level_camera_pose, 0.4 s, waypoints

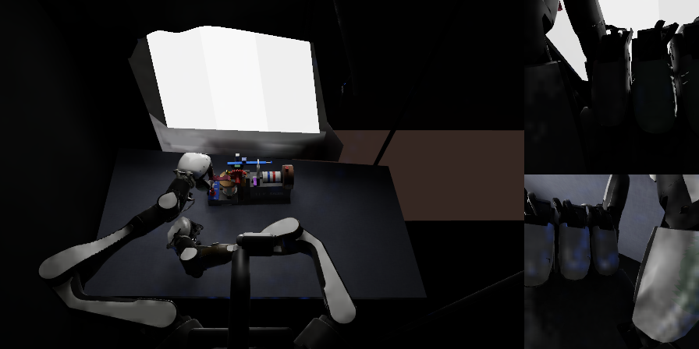R -222 1083 438, -1 100 -4, 51 -3 -86, 31, tips 29 101 70, 32 45 75, 19 75 5, 35 73 -7, 50 72 -24. L -160 910 605, 73 64 23, -5 -29 95, 9, tips 38 -95 64, 37 -59 67, 19 -76 8, 34 -73 -5, 46 -74 -24. Camera 1137, 1 82 57, 100 -2 0
R444771360499600496551497414031t500500500i500500500m500500500r500500500l500500500 L460728401573564523495471595009t500500500i500500500m500500500r500500500l500500500

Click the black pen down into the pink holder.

R444777366500600500544500410028t500501500i500499500 L460727401573564523495471595000i500501500
